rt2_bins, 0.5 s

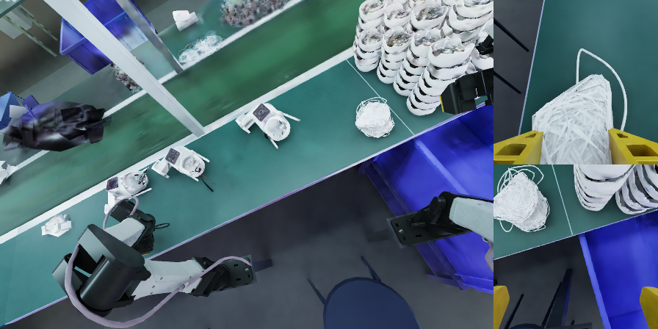R 209 -403 248, 38 -6 -92, -15 -99 0, 93. L 168 604 33, -16 71 -69, 98 20 -3, 38. Camera 6 6 719, 43 18 -89, -22 -93 -29

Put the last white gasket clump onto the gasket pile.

0 128 128 128 128 128 128 0 137 72 140 129 128 86 255
